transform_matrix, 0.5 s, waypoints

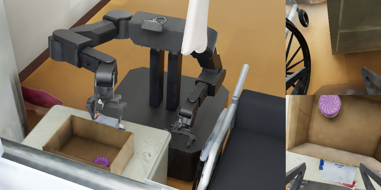R 637 -27 140, 26 8 -96, 18 -98 -3, 99. L 348 174 -198, 76 -7 -65, -9 -100 0, 99. Base. Camera 1781 563 1230, -74 -29 -61, -36 93 0
right matrix: 0.949 0.179 0.258 0.637 0.164 -0.983 0.079 -0.027 0.267 -0.032 -0.963 0.140; gripper: 0.099
left matrix: 0.642 -0.092 0.761 0.348 -0.062 -0.996 -0.069 0.174 0.764 -0.003 -0.645 -0.198; gripper: 0.099
base: 0.000 0.000 0.000

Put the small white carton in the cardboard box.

right matrix: 0.965 0.058 0.254 0.606 0.055 -0.998 0.019 -0.037 0.255 -0.004 -0.967 0.138; gripper: 0.100
left matrix: 0.644 -0.086 0.760 0.348 -0.054 -0.996 -0.067 0.175 0.763 0.002 -0.646 -0.198
base: 0.000 0.000 0.001
